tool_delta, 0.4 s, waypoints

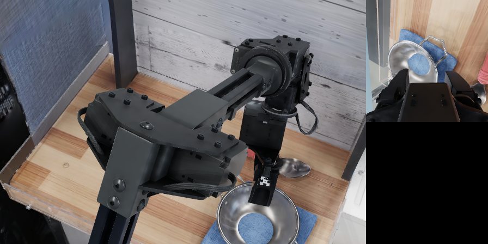R 94 575 335, -11 88 -46, 18 48 86, 50. Camera 626, 0 81 59, 100 0 0

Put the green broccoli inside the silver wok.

R575489447474522559501
